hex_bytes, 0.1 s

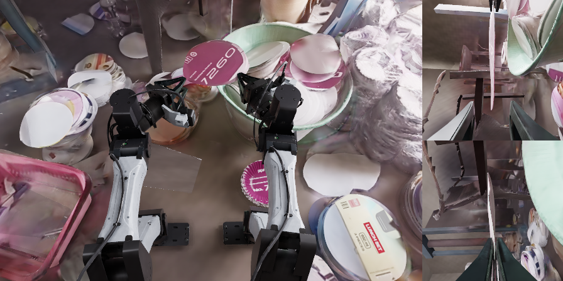R 83 527 509, -47 2 88, 0 100 -2, 5. L -80 527 478, 64 2 77, 5 100 -7, 35. Camera 884, 0 86 50, 100 0 0

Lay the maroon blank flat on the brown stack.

800800800800800800FE18007FE80780981881EA56
